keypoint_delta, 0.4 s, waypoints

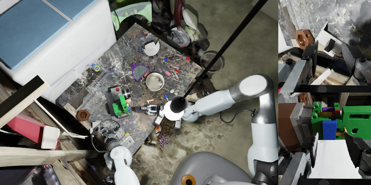R -10 960 232, -100 1 9, -1 -100 3, 39. L -201 1006 122, -43 76 49, 42 65 -64, 35. Camera 1099, 0 94 33, 100 0 0

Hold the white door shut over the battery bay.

R500500500500505499500496500 L493523507444485460486497493
